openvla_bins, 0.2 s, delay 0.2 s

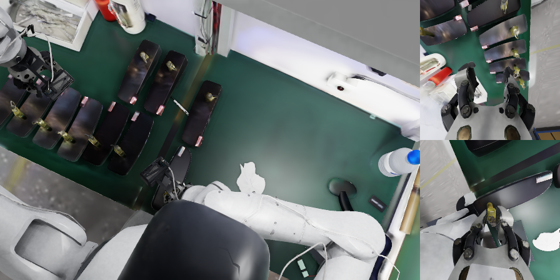R -104 146 1115, -44 0 90, 70 -62 34, 16. L -396 -140 1032, 18 31 93, -66 74 -12, 57. Camera 1227, 0 -16 -99

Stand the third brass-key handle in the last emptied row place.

128 128 128 128 128 128 118 128 128 128 128 128 128 124
